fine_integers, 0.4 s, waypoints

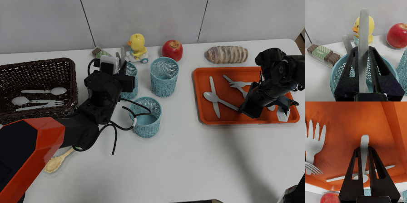R 342 -316 19, 13 19 -97, -84 53 0, 9. L 463 53 140, 95 -27 -17, -28 -96 -1, 13. Camera 30 -2 661, 49 -4 -87, -8 -100 0
34221,-31627,1864,-14139,25671,1613,862,46304,5312,13966,22537,-3334,19018,1293

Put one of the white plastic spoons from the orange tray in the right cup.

34768,-30856,4242,-15689,24770,828,0,45883,5354,13383,22602,-3499,18901,2602
